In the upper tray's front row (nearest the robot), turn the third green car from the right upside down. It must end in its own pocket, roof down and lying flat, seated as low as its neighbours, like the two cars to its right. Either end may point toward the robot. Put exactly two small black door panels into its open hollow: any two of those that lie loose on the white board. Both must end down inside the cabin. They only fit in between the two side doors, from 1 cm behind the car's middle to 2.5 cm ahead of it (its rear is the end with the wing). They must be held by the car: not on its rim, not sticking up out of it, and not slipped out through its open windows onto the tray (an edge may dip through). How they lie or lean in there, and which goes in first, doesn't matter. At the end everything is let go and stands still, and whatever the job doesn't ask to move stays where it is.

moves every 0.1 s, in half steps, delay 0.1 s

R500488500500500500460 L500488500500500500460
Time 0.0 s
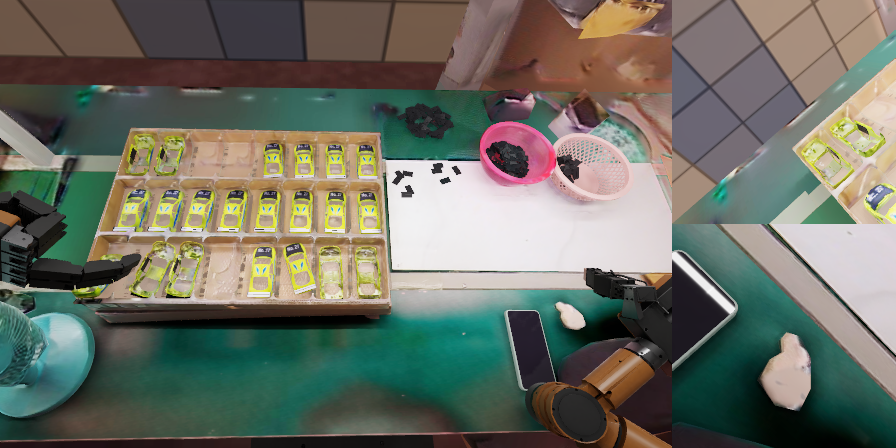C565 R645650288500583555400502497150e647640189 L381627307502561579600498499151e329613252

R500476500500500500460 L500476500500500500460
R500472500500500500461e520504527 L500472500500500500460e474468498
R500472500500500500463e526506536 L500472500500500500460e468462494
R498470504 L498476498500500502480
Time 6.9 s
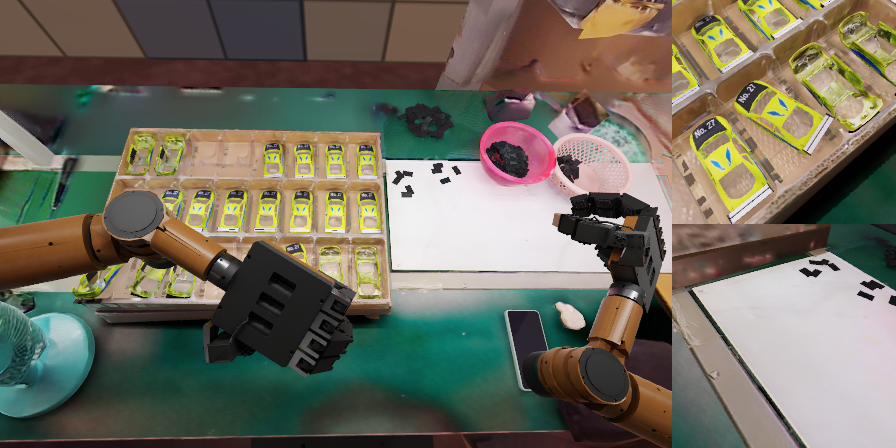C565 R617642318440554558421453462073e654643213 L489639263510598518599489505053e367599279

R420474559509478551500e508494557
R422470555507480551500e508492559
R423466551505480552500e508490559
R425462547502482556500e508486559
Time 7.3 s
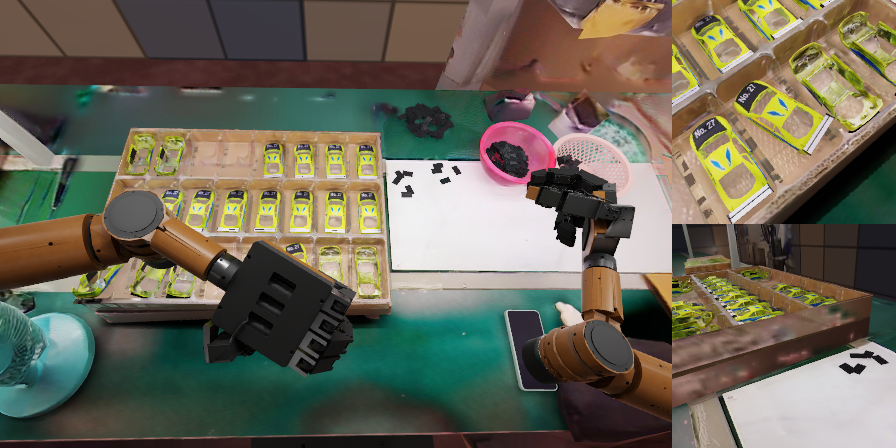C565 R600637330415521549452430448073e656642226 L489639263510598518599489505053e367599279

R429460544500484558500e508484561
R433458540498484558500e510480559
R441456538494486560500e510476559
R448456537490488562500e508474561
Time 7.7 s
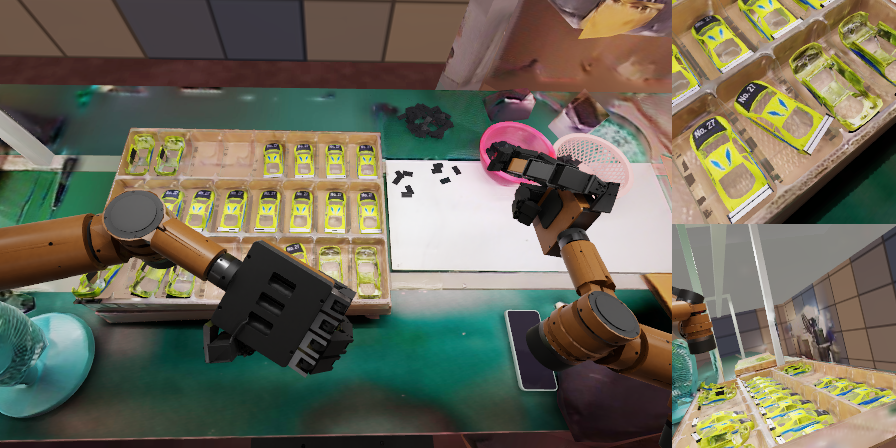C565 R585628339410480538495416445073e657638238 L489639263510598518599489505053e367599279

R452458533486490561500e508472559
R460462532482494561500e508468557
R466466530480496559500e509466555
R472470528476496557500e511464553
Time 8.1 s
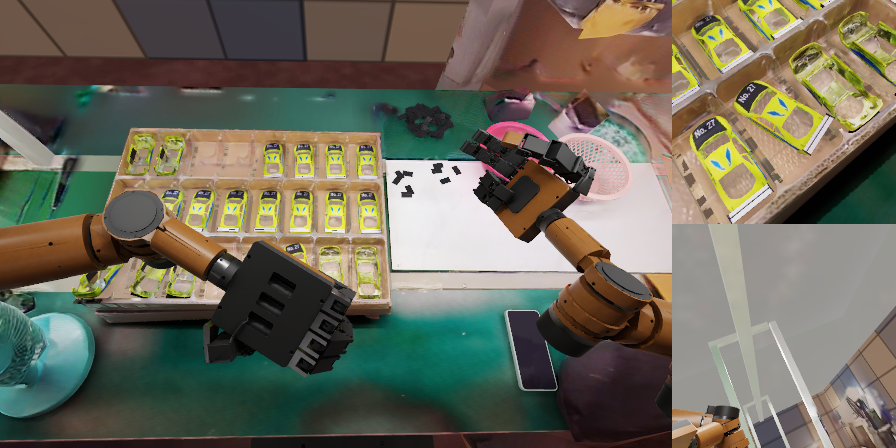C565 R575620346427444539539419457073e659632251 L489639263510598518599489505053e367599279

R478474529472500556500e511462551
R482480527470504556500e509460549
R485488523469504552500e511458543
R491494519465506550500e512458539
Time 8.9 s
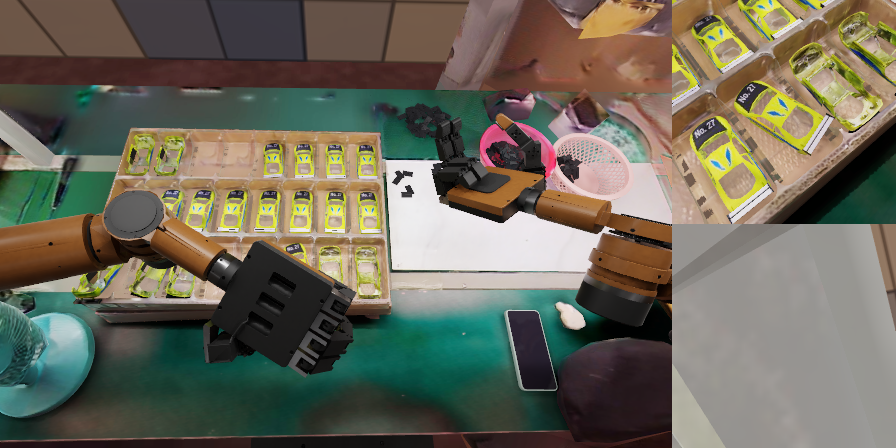C565 R570617355487438578590460483073e664614269 L489639263510598518599489505053e367599279

R498514496458514537500e510458527
R499514490460514536500e513460521
R501516486460514532500e513462517
R499516482460514530500e511464515
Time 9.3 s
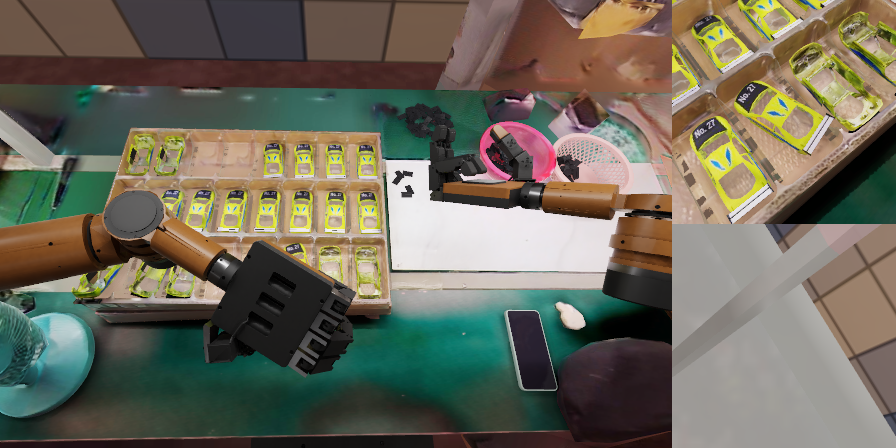C565 R570622353511467594597481482073e666606274 L489639263510598518599489505053e367599279

R499514478460514528500e511466513
R498512474462514526500e511468511
R498510472464514524500e511470509
R498508472467512520500e510472507
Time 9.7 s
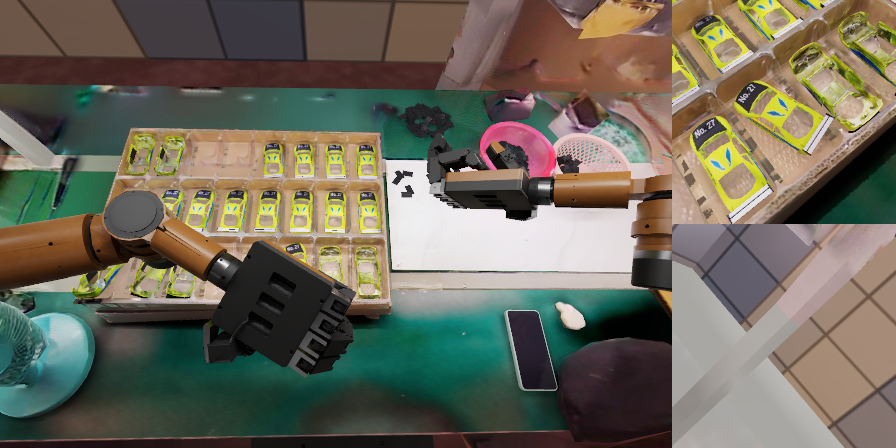C565 R570626347525501597597495475073e669598276 L489639263510598518599489505053e367599279

R498506472469510518500e510476507
R496504474473510516500e508478504
R496502476477508513500e506482504
R497500480481506509500e506484502
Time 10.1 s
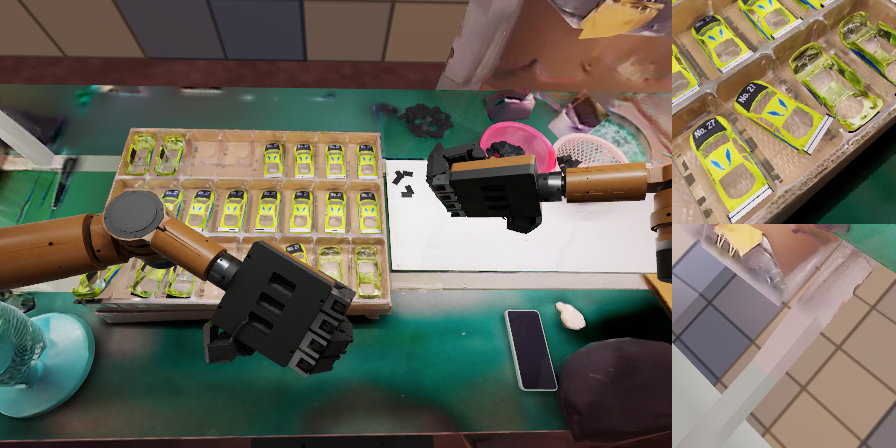C565 R569628341531527591595501467073e670594277 L489639263510598518599489505053e367599279

R497500484485506509500e504488502
R497500488490504507500e504492500
R500500494494502504500e502496500
Re500498502
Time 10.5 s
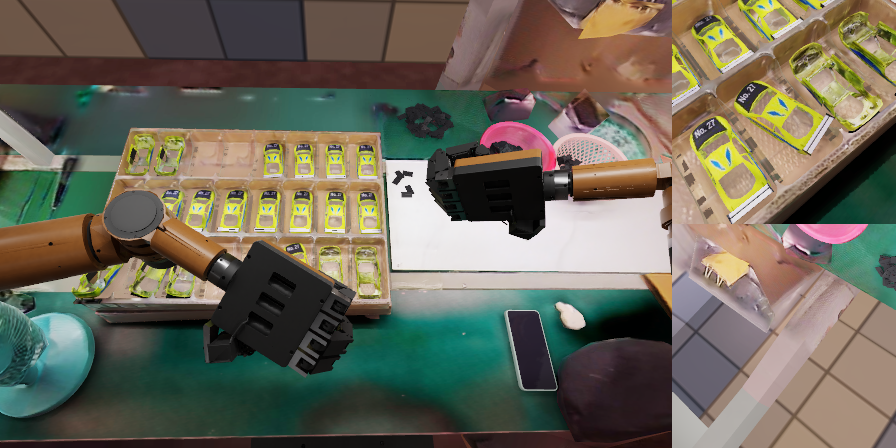C565 R569628338532538587593503464073e671591277 L489639263510598518599489505053e367599279

hold
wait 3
L499506510502500500500e500502500
L500522536506498500500e504502500
L498540568508498500500e512504501
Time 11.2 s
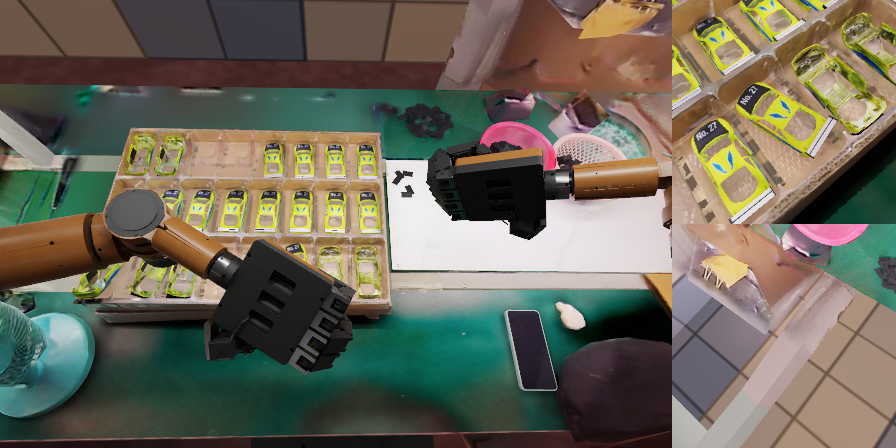C565 R569628338533538586593503464073e672591277 L489640265510598519599488505053e368599279

L492552590510498501500e518504501
L488558603512496499500e522504503
L479558605512496499500e524504501
L476550597512498499500e524504501
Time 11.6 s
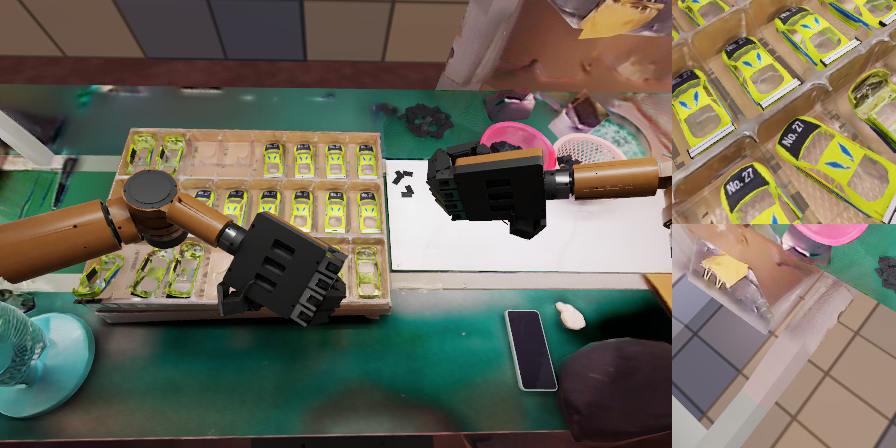C565 R569628338533538586593503464073e672591277 L487651285511595528599487506053e372600279

L475540583510498499500e522502501
L478530561508498499500e516502501
L486518537e508502500
L495506514e502500500
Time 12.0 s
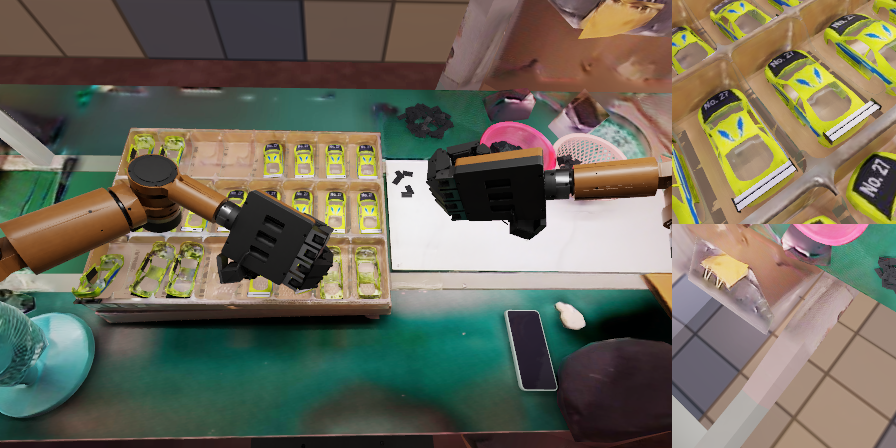C565 R569628338533538586593503464073e672591277 L482659300511593535599486506053e376600279

hold
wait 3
L500502500
L500504500
L500504500
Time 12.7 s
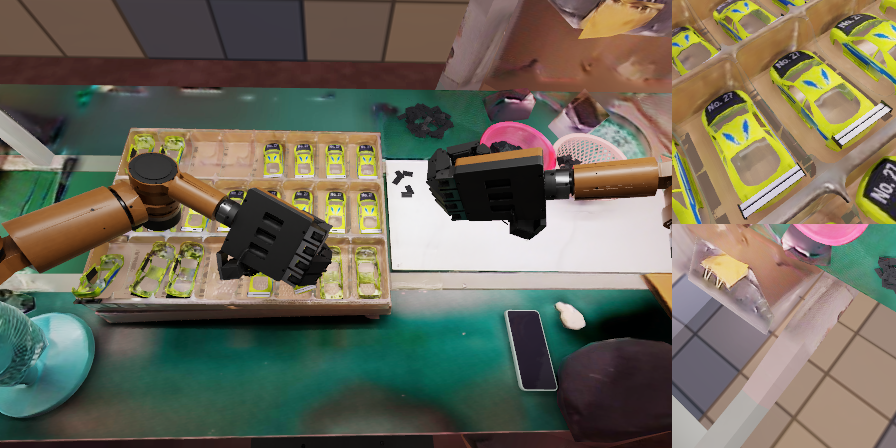C565 R569628338533538586593503464073e672591277 L481660302511593535599486506053e377601279

L500506500e499524490
L500506500e499528488
L500504502
L500504500
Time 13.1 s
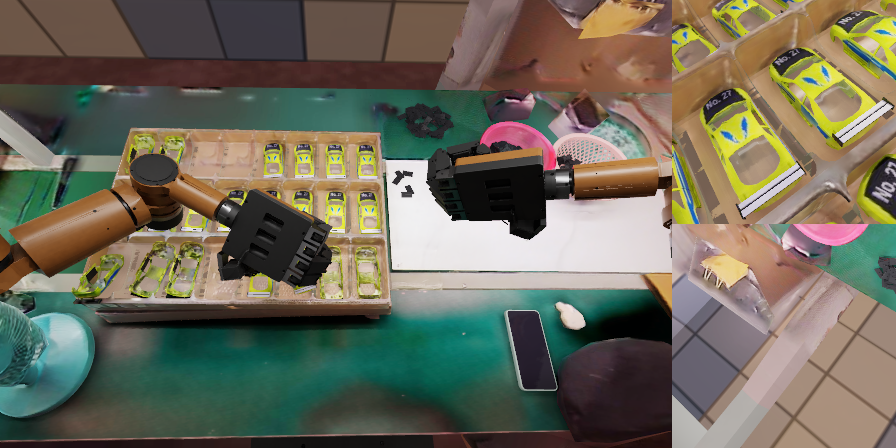C565 R569628338533538586593503464073e672591277 L481661302511593535599486506052e378604278

L500506500
L500506500
L500504500
L500504500e498514494
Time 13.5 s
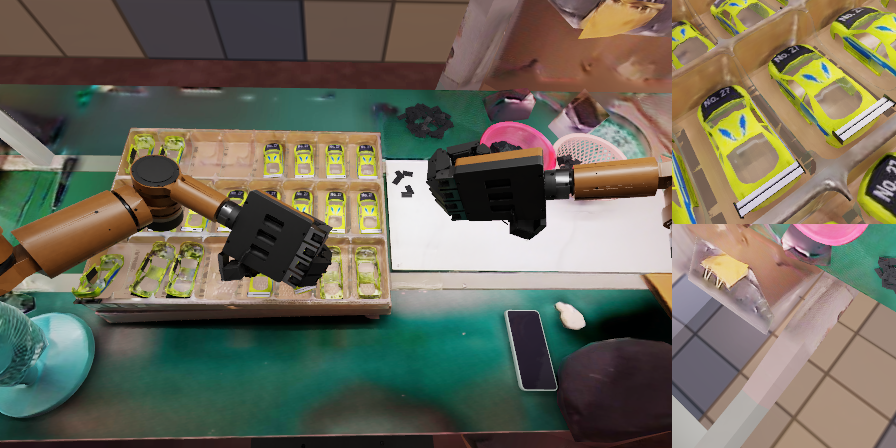C565 R569628338533538586593503464073e672591277 L481662302511593535599486506052e378605278

L500506500e499516492
L500506500
L500504500
L500504500
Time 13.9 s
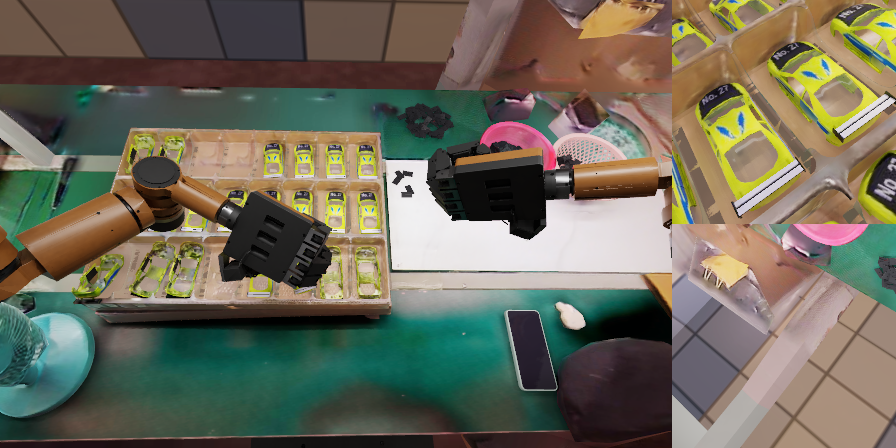C565 R569628338533538586593503464073e672591277 L481663302511593535599486506052e379606277

L500506500
L498506500
L498504500
L500504500
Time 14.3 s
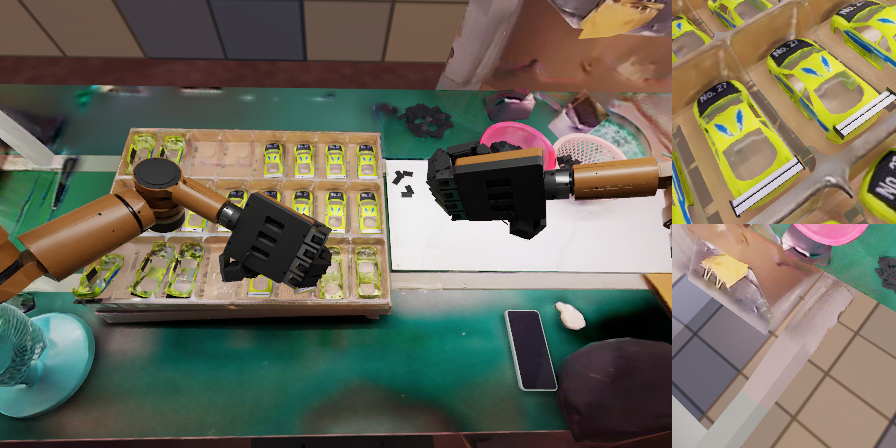C565 R569628338533538586593503464073e672591277 L481664302511593535599486506052e379607277

L500506500
L500506500
L500506500
L500504500
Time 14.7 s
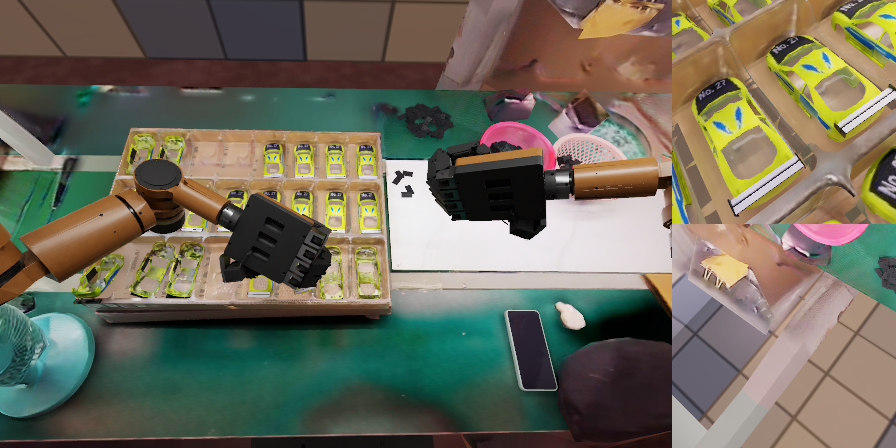C565 R569628338533538586593503464073e672591277 L481665302511593535599486506052e379607276

hold
L500504500
L500506500
L500506500
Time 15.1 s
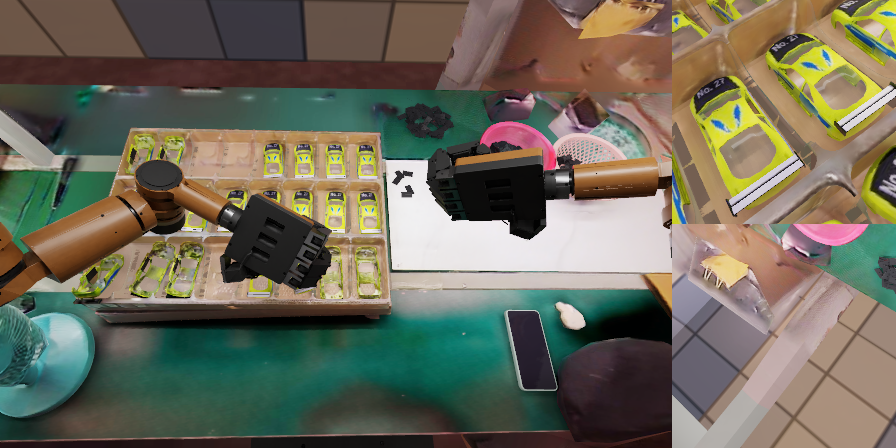C565 R569628338533538586593503464073e672591277 L481666302511593535599486506052e380607276

L500504500
L500504500
L500506500
L500506500
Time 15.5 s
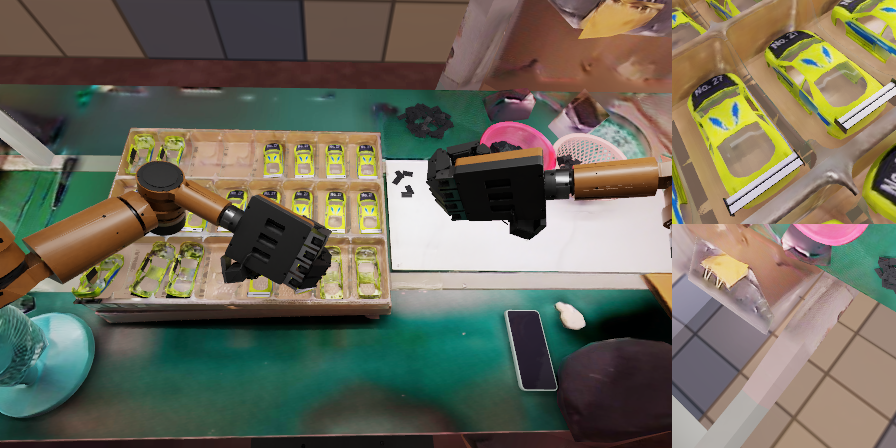C565 R569628338533538586593503464073e672591277 L481666302511593535599486506052e380608276

L500506500
hold
hold
L500504500
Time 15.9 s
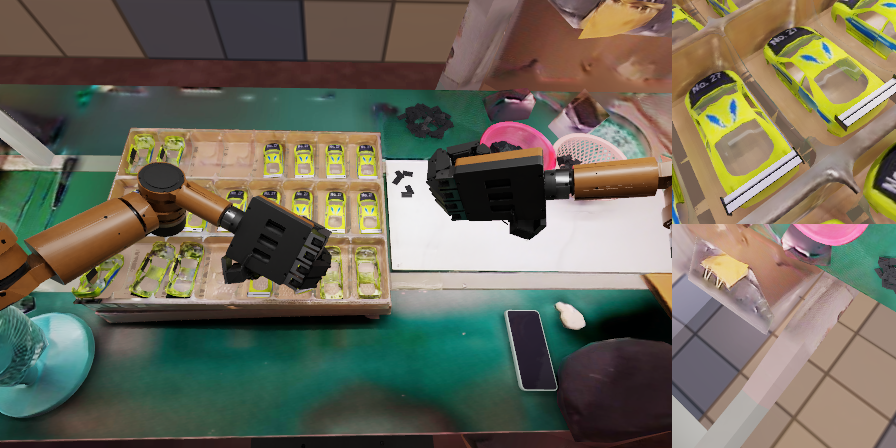C565 R569628338533538586593503464073e672591277 L481667302511593535599486506052e381608276

L498506500
L498506498
L500504500
L500500500
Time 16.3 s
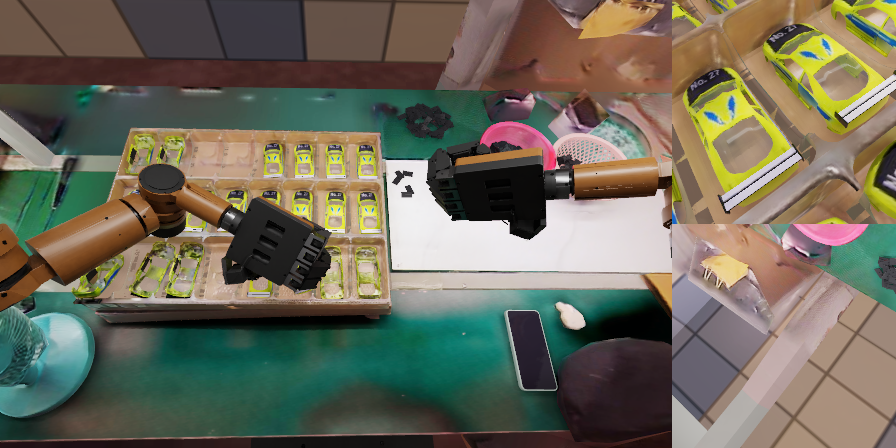C565 R569628338533538586593503464073e672591277 L481668302512593535599486506052e381608276

L500500500
hold
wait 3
L500502500500500500493
L500502502500500500493
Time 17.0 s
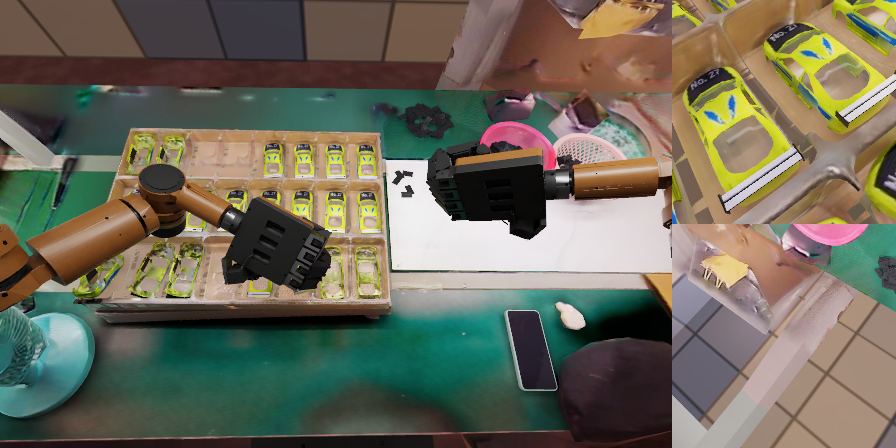C565 R569628338533538586593503464073e672591277 L481668302511593535599486506050e381608276

L500502502500500500490
L500504502500500500492
L500504502500500500487
L500502500500500500490
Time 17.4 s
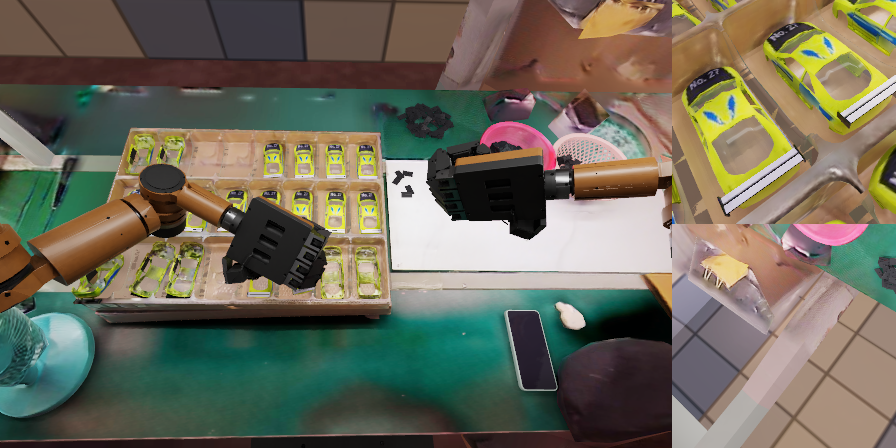C565 R569628338533538586593503464073e672591277 L481669302512593535599485506032e381609276

L500500500
hold
hold
hold
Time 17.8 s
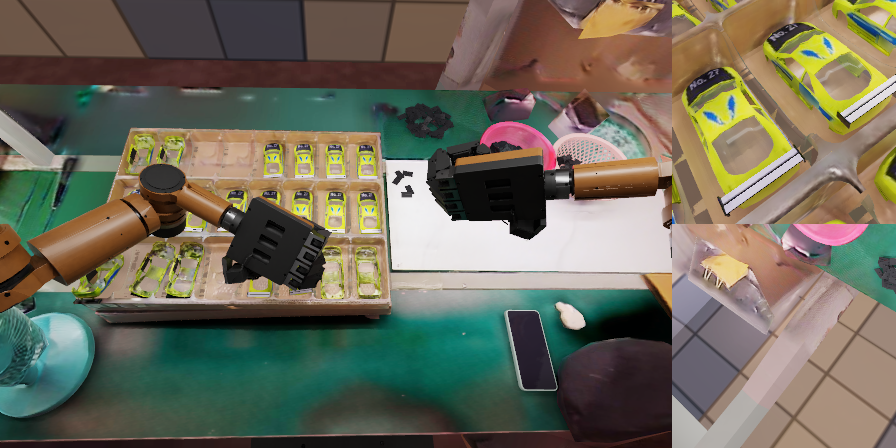C565 R569628338533538586593503464073e672591277 L481669302512593535599485506026e381609276

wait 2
L500500500500500498520
L500500500500500496520
L500500500500502494506
L500500502502502494500
L500500502500500496480
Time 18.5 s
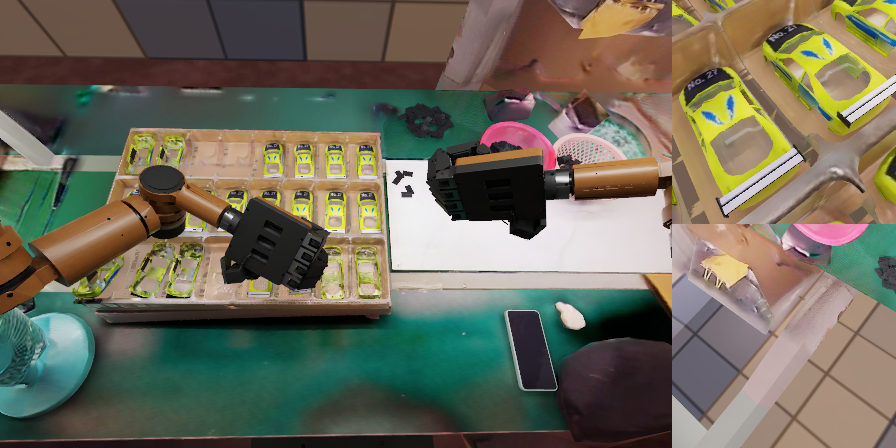C565 R569628338533538586593503464073e672591277 L481669302514592536598483505045e382609275

L500500500500500498481
hold
hold
hold
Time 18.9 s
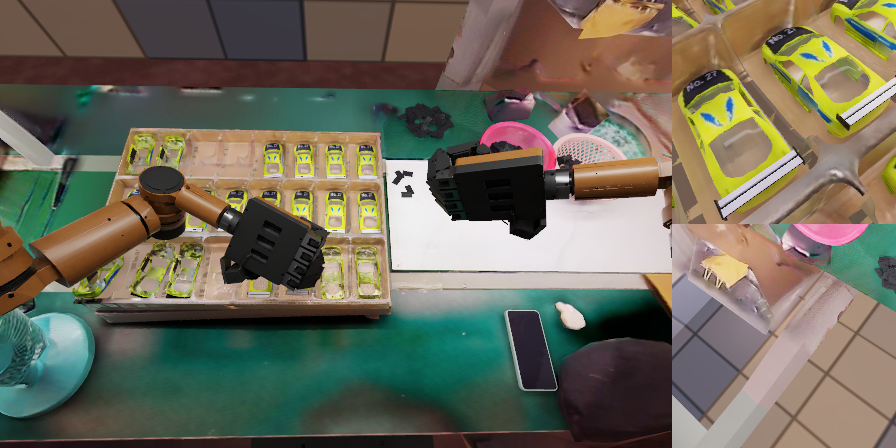C565 R569628338533538586593503464073e672591277 L481669302515592536598482505026e382609275

hold
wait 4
L500492500
L500484500
L502468500500502498500
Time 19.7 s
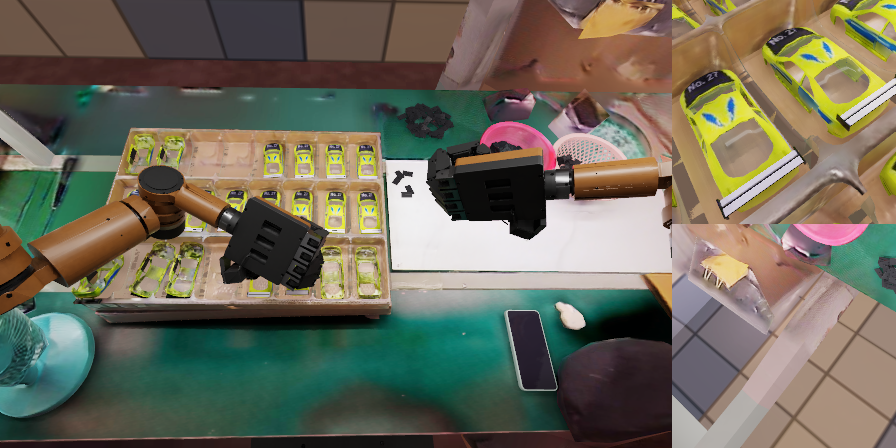C565 R569628338533538586593503464073e672591277 L481668302515592536598482505024e381609275

L504454500500504498500
L512438501500506500500
L520428501502508500500
L514456501502506498500
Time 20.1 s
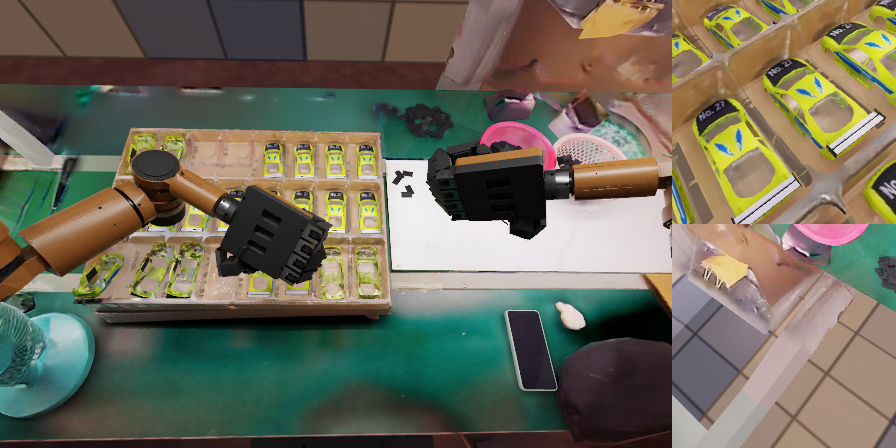C565 R569628338533538586593503464073e672591277 L483657302516592535598482502025e381605278

L506488500
hold
hold
hold
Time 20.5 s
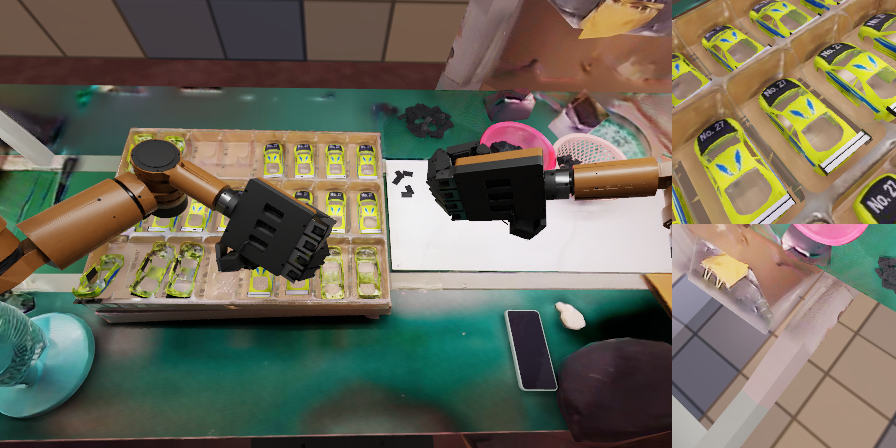C565 R569628338533538586593503464073e672591277 L484653302517592535598481500025e382603279

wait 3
L494508500500500500527
L488516497500498500527
L488518495500496500509
L488516495
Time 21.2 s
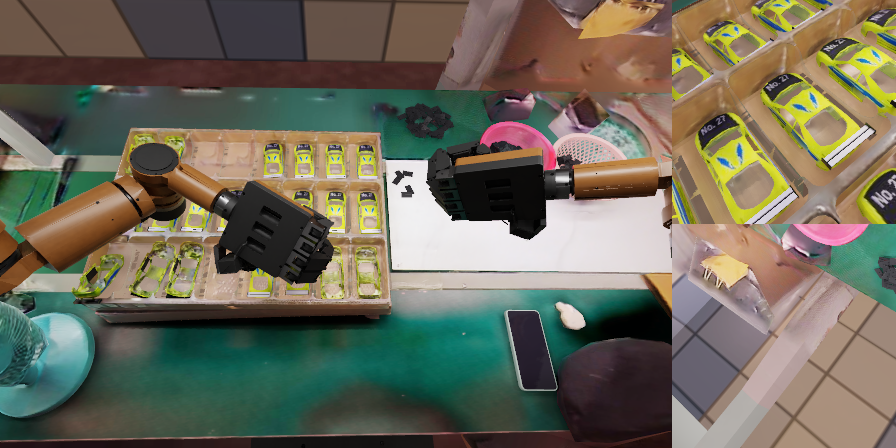C565 R569628338533538586593503464073e672591277 L483655302517592535598481501052e380604278

L490514497
L494512500500498498500
L496512500
L498512498
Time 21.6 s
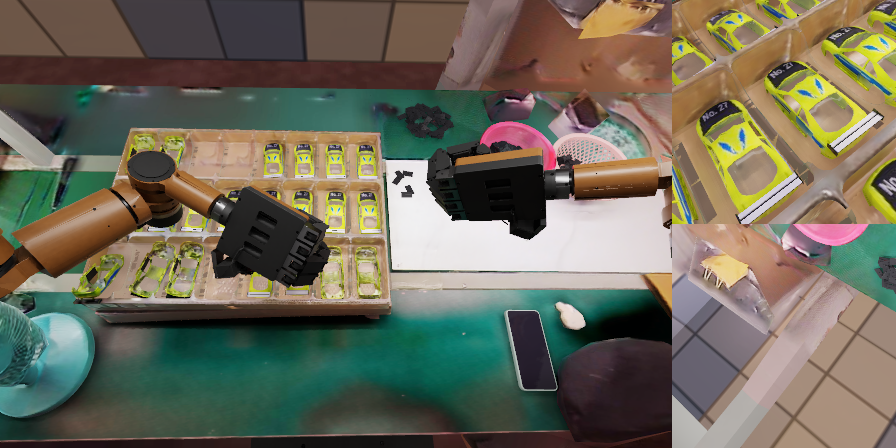C565 R569628338533538586593503464073e672591277 L481658301518592536598480502052e378606277

L500512498500498500500
L500510500
L498510500500498498500
L500508500e497516490
